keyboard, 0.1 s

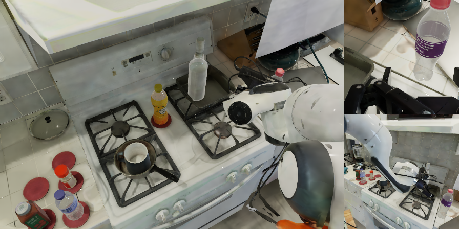R 337 761 692, 44 55 71, 84 2 -54, 86. Camera 959, 0 79 61, 100 0 0

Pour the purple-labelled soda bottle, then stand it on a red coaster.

> d4 w1 e1 x1
